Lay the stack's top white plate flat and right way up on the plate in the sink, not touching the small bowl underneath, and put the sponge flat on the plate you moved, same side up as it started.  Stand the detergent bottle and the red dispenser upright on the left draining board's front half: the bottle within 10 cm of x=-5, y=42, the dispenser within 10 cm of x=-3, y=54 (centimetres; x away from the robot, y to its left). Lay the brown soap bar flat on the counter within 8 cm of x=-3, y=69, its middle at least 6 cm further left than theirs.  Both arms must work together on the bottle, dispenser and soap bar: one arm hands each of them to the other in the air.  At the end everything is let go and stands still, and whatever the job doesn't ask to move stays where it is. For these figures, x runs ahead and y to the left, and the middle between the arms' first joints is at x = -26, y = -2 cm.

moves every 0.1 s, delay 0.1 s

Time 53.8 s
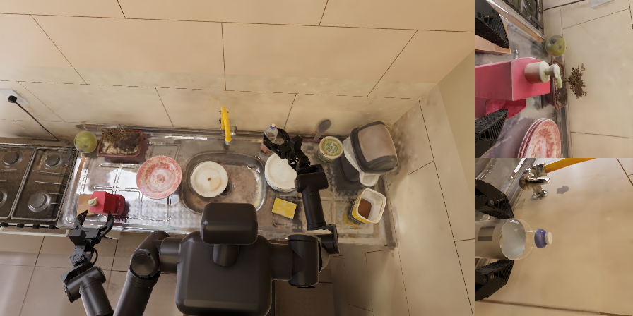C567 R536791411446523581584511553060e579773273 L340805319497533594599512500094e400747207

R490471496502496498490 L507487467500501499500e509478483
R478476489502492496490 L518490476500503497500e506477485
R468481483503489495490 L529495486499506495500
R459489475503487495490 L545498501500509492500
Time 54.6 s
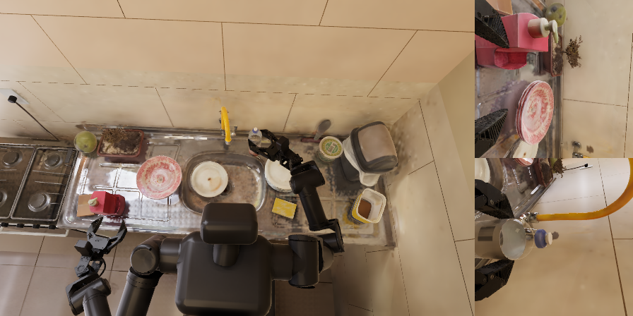C567 R513778397430525567569500572060e583771273 L365799310517530594598495483094e405736198

R459505457500490500490 L560501516501512489500
R460505457500490500490 L560500517501513492500
R460505456500490500490 L559499518502515495500
R461505456500491500490 L559498519502516500500
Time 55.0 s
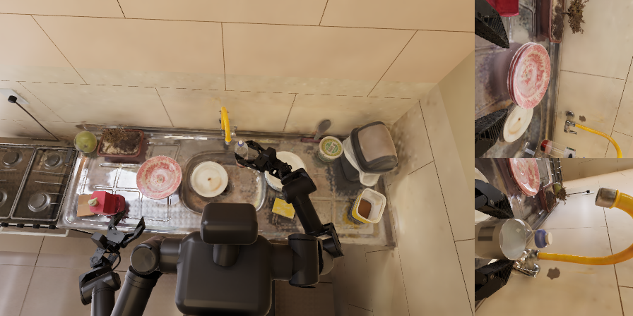C567 R496780381422526557558500581060e582773267 L389800316537526589593483466094e402735199

R461505456499491500490 L558497521502517503500
R461505456499490500490e491506488 L558495521502518504500
R461505457500490500490e489507489 L557495521502518504500
R459504456500490501490 L557495521503518504500
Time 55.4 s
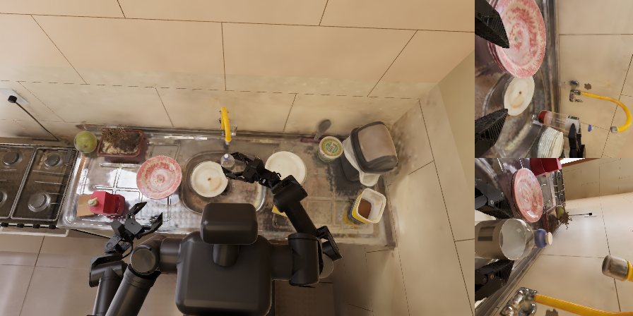C567 R480782365415527546547499588060e580774263 L412800322556526578582488445094e397737203

R459504456499490501490 L557495521503518505500
R464502461499491501490 L557495522503517505500
R469502466500493501490 L558494522503518504500e485521526
R479502477500495500490 L552494519503516504500e488522527
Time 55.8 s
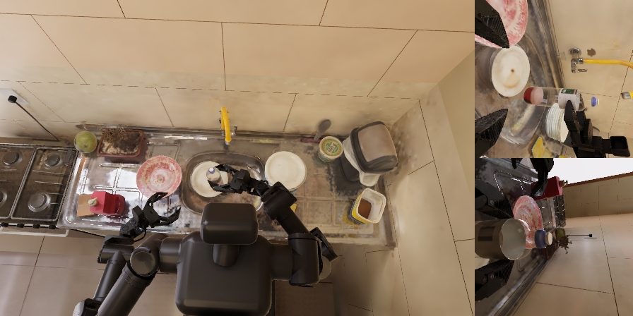C567 R465783349410526535536500593060e577776261 L435799329572529563567494426094e390742211

R485501484500497500490 L546492518503514504500
R493499493 L532495512502510502500
R497498497 L521496509502507501500
L509499504501503501500
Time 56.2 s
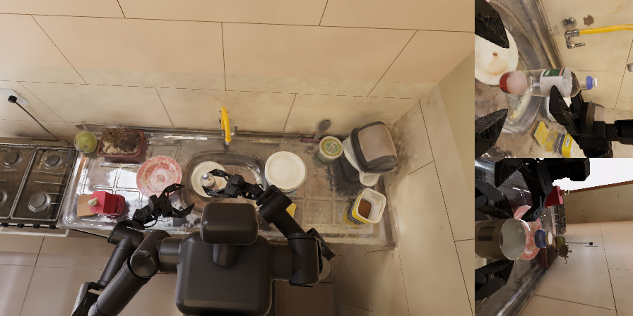C567 R460784344409526532533500595060e575777261 L451798334581531551554499416094e385748220

L503499502
hold
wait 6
L504501502
L507502503499500499500
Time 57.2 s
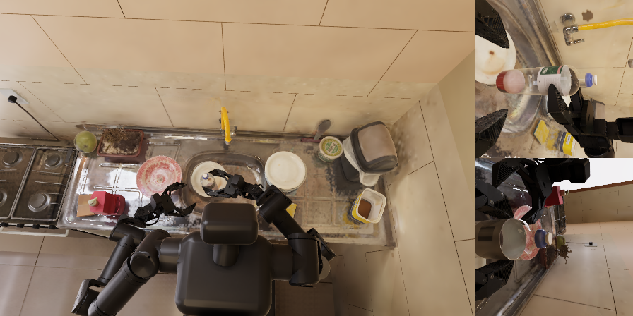C567 R460784344409526532533500595060e575777261 L453798335581531550552500415094e385749223

L515504506
L520505510498500498500
L522505510
L520504511
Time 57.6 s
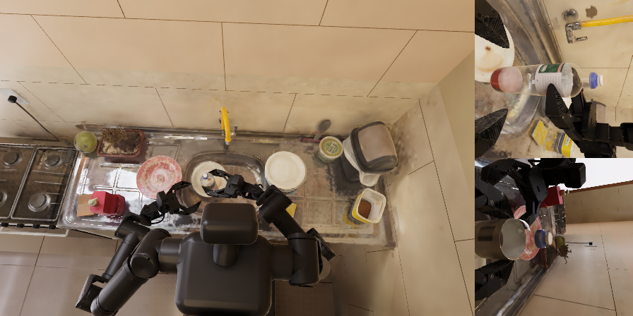C567 R460784344409526532533500595060e575777261 L459800337581531549553497415094e385753226

L518505510
L516506511
L515506510
L515505510
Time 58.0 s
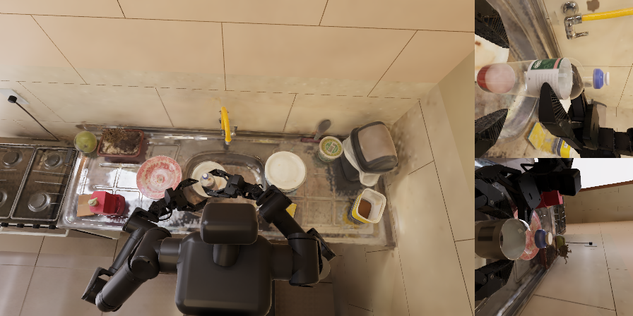C567 R460784344409526532533500595060e575777261 L466802341582531549552497415094e387757230

L511504507
L507503505
L503502503499500499460
L501501501499500499460
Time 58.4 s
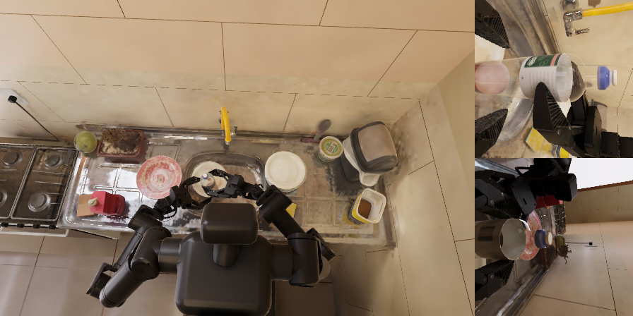C567 R460784344409526532533500595060e575777261 L470803344582530549552497415092e388760233

L500501500500500500460
L500501499500500500460
L500501499500500500460
L500501499500500500460
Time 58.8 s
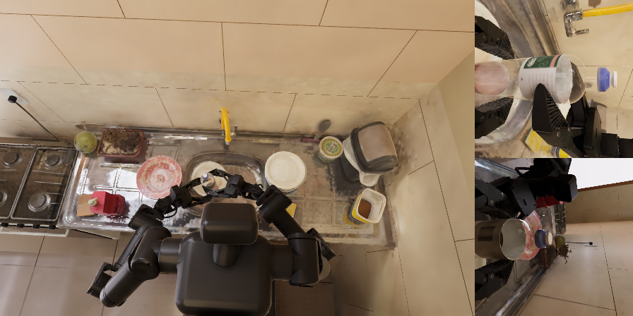C567 R460784344409526532533500594060e575777261 L470803344582530549552496415061e388761234

L500501499500500500460
hold
hold
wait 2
R500500500500499501535
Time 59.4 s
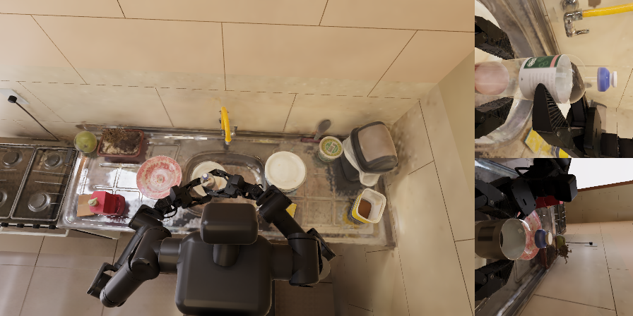C567 R460784344409526532533500594060e575777261 L470803344582530549552497415061e388761233

R500500500500499501535
R501500500500500500532
R502502501500500499518 L499498501
R505500500500500499506 L499498501
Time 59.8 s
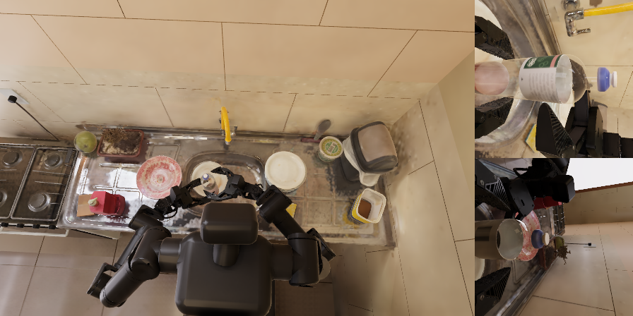C567 R460783344408525531532500595092e576776260 L470804343582530549552496415061e388761233

R509500498 L499499501
R517496495 L500499501
R524495492
R534494492 L494499498
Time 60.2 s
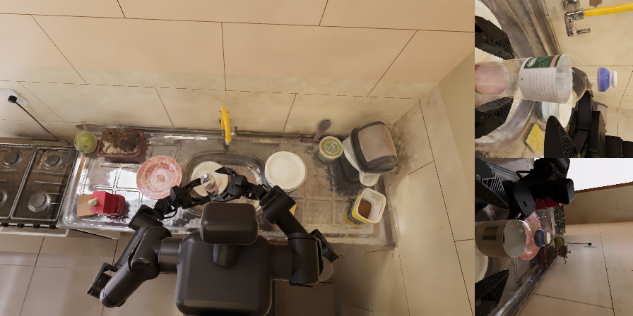C567 R464782343408526531532500595095e579775258 L470804343582530549552496415061e388760233

R541495490499500499500 L489498495500498500490
R549499492497499496500 L475499487500494500490
R553500492497498495500 L466498480501492500490
R557501495498498494500e527478480 L455500473501490501490
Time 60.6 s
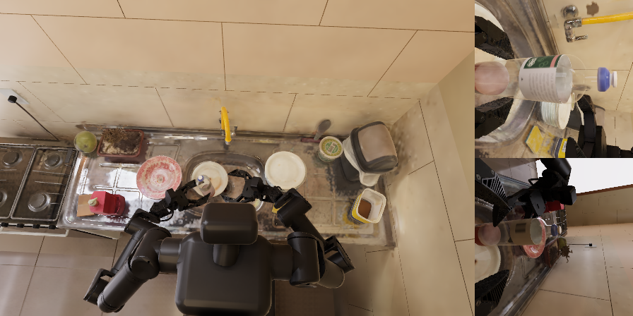C567 R481779338408528529530501595095e590768251 L464802341580529553556497417061e388756227

R558502495497498493500e524478479 L449500470500489501490
R558502496496499494500 L447500468500488501490
R559502496496499494500 L446501468500488501490e525476462
R559503495496499493500 L447502469499488500490e527480468
